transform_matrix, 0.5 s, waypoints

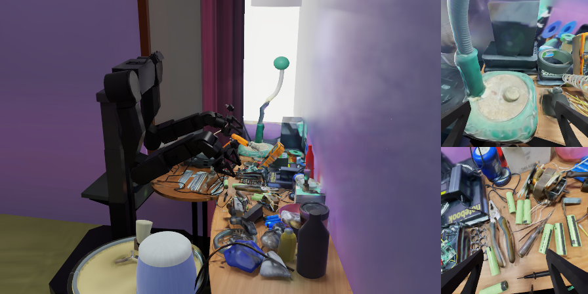R 459 -215 126, 72 3 -70, -24 -93 -28, 73. L 447 236 148, 93 2 -36, 1 -100 -2, 99. Camera 570 -1825 810, -10 93 -34, 99 11 0
right matrix: 0.654 -0.243 0.716 0.459 -0.373 -0.928 0.025 -0.215 0.658 -0.283 -0.697 0.126; gripper: 0.073
left matrix: 0.357 0.008 0.934 0.447 -0.019 -1.000 0.016 0.236 0.934 -0.024 -0.357 0.148; gripper: 0.099

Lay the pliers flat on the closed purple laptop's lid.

right matrix: 0.887 0.105 0.450 0.520 0.095 -0.994 0.046 -0.141 0.452 0.002 -0.892 0.068; gripper: 0.032
left matrix: 0.357 0.008 0.934 0.446 -0.019 -1.000 0.016 0.234 0.934 -0.024 -0.357 0.146
